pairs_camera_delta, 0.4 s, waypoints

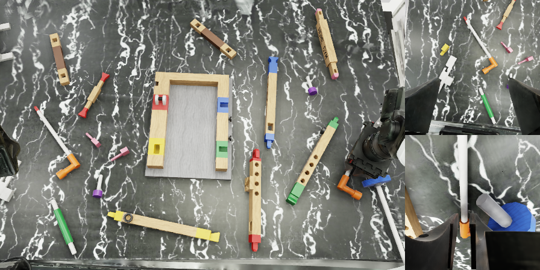R 344 71 806, 11 17 98, 85 49 -18, 15. L -359 22 588, -7 -49 87, 99 -13 0, 90. Camera 803, 2 -34 -94

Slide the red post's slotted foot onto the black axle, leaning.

R: position x=-39 y=-21 z=-30 rotation rx=+2.1 ry=-2.5 rz=-2.3 grip=-1 | L: position x=+0 y=+0 z=+0
